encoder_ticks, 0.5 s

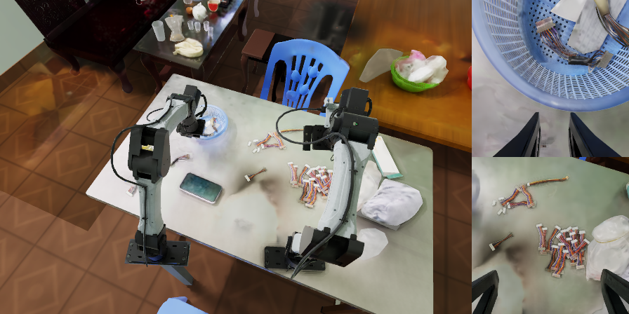R joints -13 76 98 -83 -6 -11, 273 -275 311, 49 -1 -87, -1 -100 1, 97. L joints -10 122 100 -57 0 -3, 449 155 66, 18 -3 -98, -11 -99 1, 28. Camera -187 -35 956, 52 2 -85, 5 -100 1
1899,2914,3163,1101,1983,1923,97,1937,3438,3184,1402,2047,2013,28

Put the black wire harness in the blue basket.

1899,2914,3163,1101,1983,1923,98,2027,3258,2958,1462,2107,2294,31
